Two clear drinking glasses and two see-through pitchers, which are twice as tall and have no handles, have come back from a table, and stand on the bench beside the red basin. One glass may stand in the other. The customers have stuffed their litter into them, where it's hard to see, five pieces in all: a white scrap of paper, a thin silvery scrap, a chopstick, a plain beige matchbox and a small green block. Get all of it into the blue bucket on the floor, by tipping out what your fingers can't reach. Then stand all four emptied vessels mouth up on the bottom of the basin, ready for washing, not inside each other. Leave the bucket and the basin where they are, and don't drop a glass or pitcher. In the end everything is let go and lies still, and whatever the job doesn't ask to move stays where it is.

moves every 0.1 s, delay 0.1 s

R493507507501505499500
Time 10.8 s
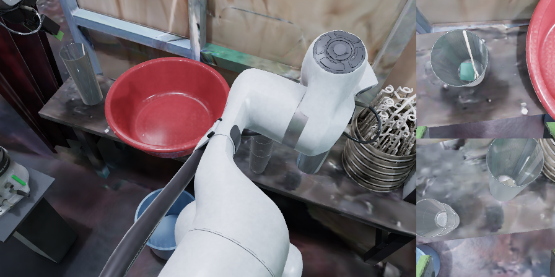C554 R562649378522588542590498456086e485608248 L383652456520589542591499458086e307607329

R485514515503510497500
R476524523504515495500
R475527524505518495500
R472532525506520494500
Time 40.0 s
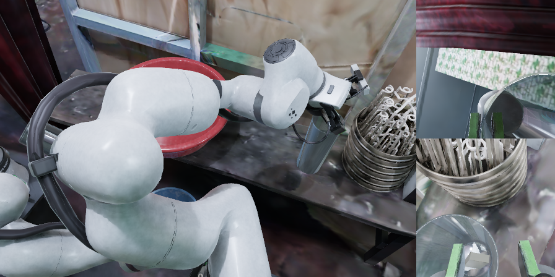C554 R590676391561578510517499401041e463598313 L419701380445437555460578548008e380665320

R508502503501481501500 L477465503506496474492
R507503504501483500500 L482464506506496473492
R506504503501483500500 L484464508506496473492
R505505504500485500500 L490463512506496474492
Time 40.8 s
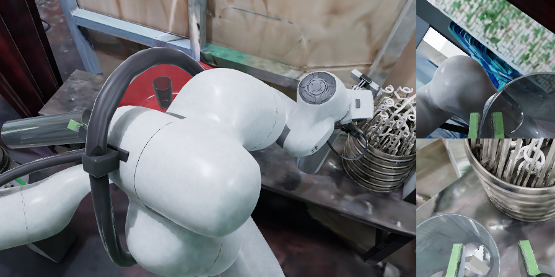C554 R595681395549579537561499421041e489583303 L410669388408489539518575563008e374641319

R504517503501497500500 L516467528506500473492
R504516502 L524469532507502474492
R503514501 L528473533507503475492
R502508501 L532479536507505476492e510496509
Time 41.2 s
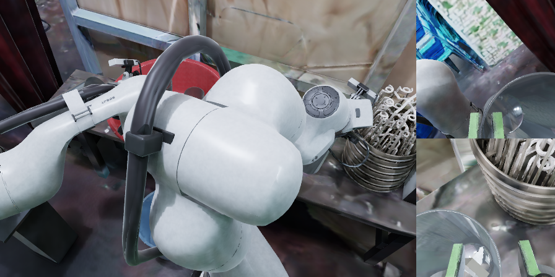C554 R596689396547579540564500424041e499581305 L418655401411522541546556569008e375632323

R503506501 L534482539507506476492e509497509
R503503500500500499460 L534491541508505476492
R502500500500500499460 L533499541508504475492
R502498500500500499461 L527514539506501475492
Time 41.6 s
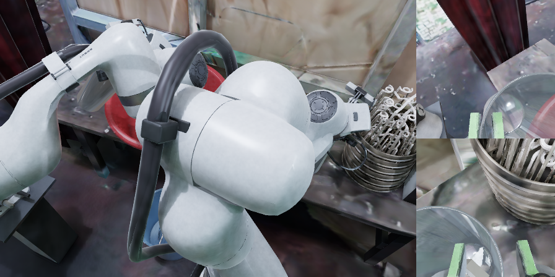C554 R596692396547579540565500424034e502581307 L432648418428547551566527570008e378629327

R502498500500501500471 L520525534504499476492
R502498499500501500481 L509538525500495479492
R501498500500500500491 L503542519497493481492
R501498500500500499491 L498543512495493484492
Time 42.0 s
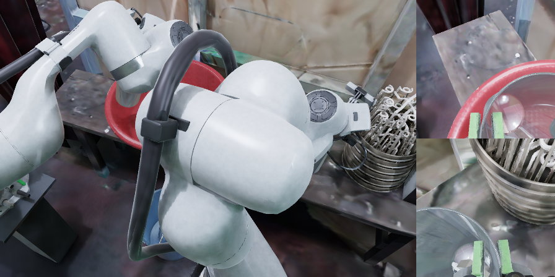C554 R596692396547579540565500424009e502581308 L438662431446569547566500575008e379629328

R501498500500500500491 L497542509495494487492
L496540504496494491492e500506496
L497538503497495493492e501508497
L499532502498497495492
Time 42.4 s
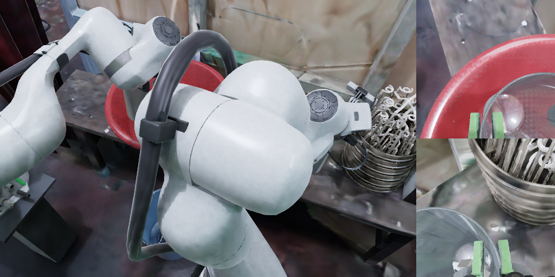C554 R596692396547579540564500423009e502581308 L437677434452579538559497580008e379629328

L500529502499498497492
L501522500
L502520500
L502515501
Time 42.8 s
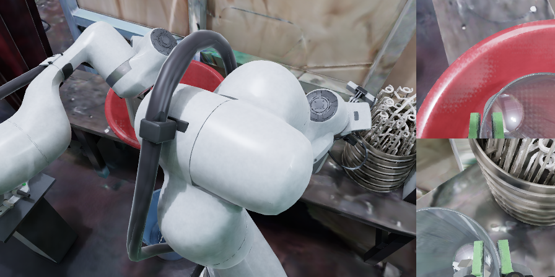C554 R596692396547579540564500424009e502581308 L436688434454581535557496582008e380632327

L502511501
L502505501500500499534
L502505500500500499534
L502505500500501499532
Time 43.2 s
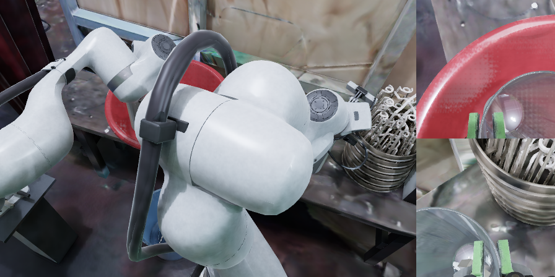C554 R596692396547579540564500424009e502581308 L436692434454581536557496582015e380633326

L502501500500501500522
L501501500500500500513
hold
hold
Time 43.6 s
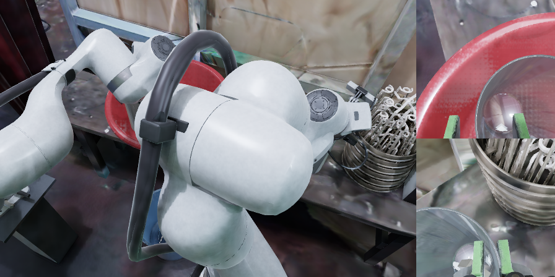C554 R596692396547579540564500424009e502581308 L436692435455582536557496582042e380633326

hold
hold
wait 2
R500492500 L501484500
R500484500 L501468500
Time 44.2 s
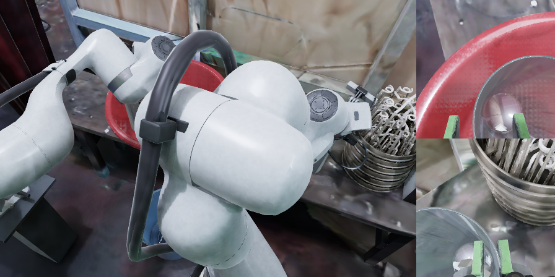C554 R596691396547579540564500424009e501581307 L436692435455582536557496582042e380633326

R499473497499502499491 L496454507500508500500
R498469495499503499491 L491454513500515501500
R494469486495508496491 L485466520501522501540
R491471479493513493491 L483476523501526501540
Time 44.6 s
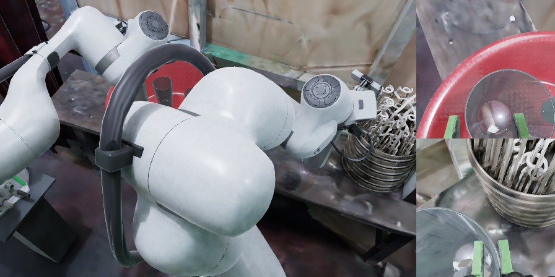C554 R596680395550578537562498421009e488585303 L435674439460581543570496572044e375628326

R485484470489518488491 L481484527501528500540
R480495467489519486491 L480486527500528500531
R474508466488519484491 L479486527500527501521
R470511467489517482491 L478486529501527501512
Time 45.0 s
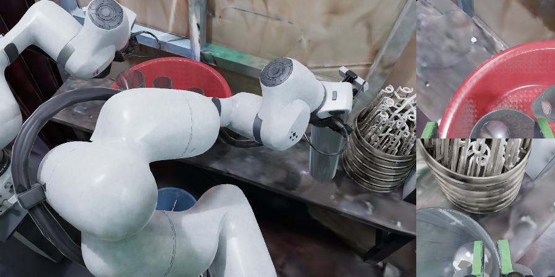C554 R589674383568572512539477411009e457603303 L428666449480580556593497538078e363621322

R463517469490515481491 L474485529501527500500
R459520470490513480491 L469485529500526500500
R453524474490510480491 L469489524499526501500
R451524476490508480491 L472493520500527501500
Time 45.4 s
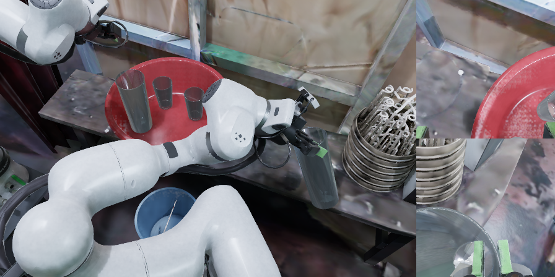C554 R573681371585550486512456411009e438632292 L417659462502579561600499499086e349611324

R448525478490505480491 L476498515500527500500
R446525480489503481491 L478501512500527500500
R444526484489501481491 L484502510500524500500
R444527486489501482491e504516484 L487502509500521500500
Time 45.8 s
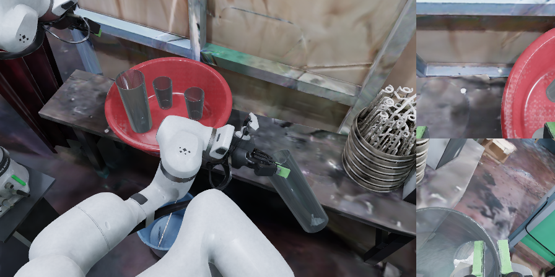C554 R550692362595522476493442419009e439646272 L406657469524579556592500461086e333600331

R444527489488499482491e500517494 L491503506500517500500
R444526491488498483491 L493504504500513500500
R444525494488496483491 L497504502500506501500
R443525496487496483491 L499503500
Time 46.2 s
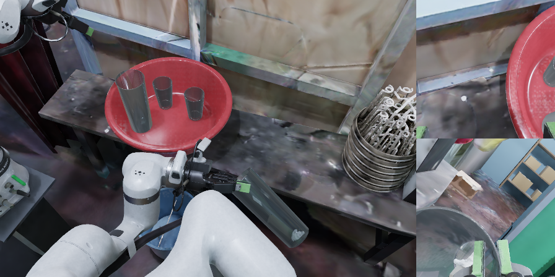C554 R525704357597494478480432430009e440653266 L402657471535579550581501442086e324595338

R444525501486495482491 L500502500
R444525503486495482491 L499503500
R446523507485494482491 L499503500
R447522509484493482491 L500503499
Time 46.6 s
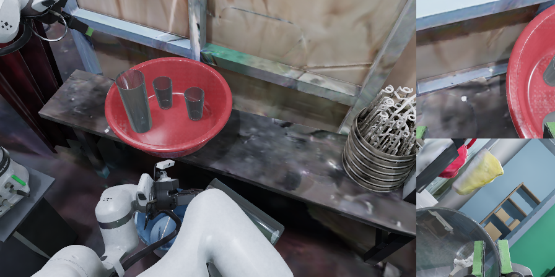C554 R501715357594466491467425443009e438663270 L402657471535579550581501442086e323595338

R452520515483492481491e493523523 L500502500
R457518518483492481491e493520525
R464517523483493482491
R467516526482493483491
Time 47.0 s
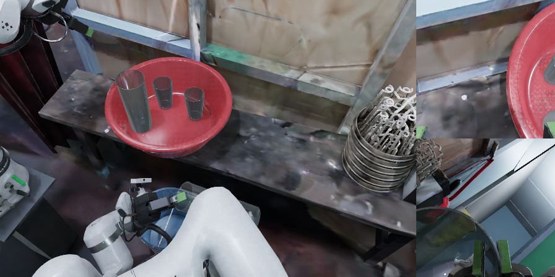C554 R481724363581443513453422459009e437674276 L402658471535579550581501441086e323595339

R473516526480494483491e498512514
R477516526478495484491e497503513
R484517528477498486491
R487518528477501487491
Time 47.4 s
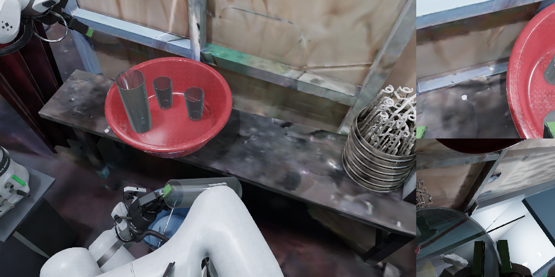C554 R471731373565434538436426479009e436679281 L402658471535579550581501441086e323595339

R490520522477504487491
R492522520478506488491 Le504502497
R495524517479509489491 Le505502497
R496526516480512489491
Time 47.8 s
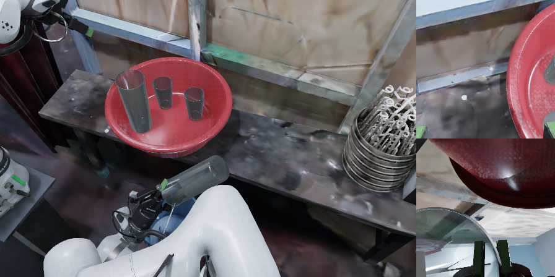C554 R467740382556438555423437508009e435679285 L402658472535579550581501442086e324595339

R497525511483512489491
R498523508486512490491e501513512
R499519505489510491491e503514507
R497516503491508493491
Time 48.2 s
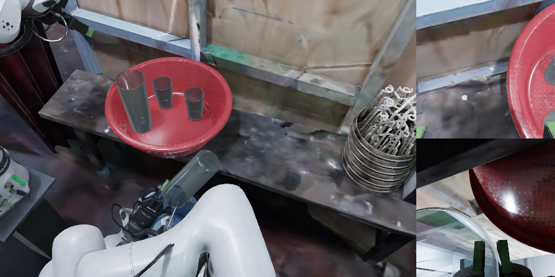C554 R467750386558443558418455537009e434682293 L402658471535579550581501441086e325595338

R498508502496504497491
R500503501
hold
hold
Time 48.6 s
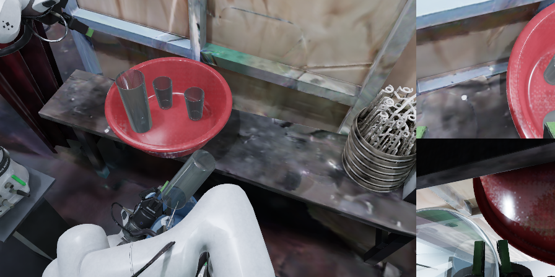C554 R467753386558443558419461543009e435685294 L402658471535579550581501441086e325595338

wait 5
R500488495504501504491
R500477489508502508491
R498462483514503511491
R496455481518501512491
